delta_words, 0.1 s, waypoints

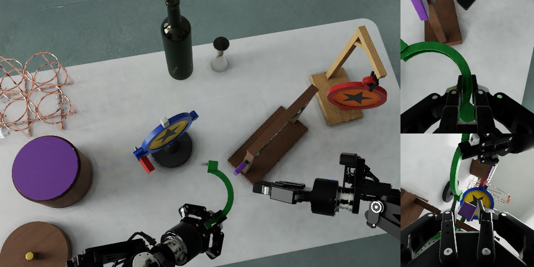R 133 876 147, -92 32 21, -37 -89 -27, 35. L 44 936 86, 59 67 44, 57 4 -82, 15. Camera 1011, 0 96 30, 100 0 0

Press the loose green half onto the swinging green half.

R left 2 down 1 tipaway 0 open 1 L left 6 up 20 away 9 tipaway 2 ccw 2 tipright 7 close 15
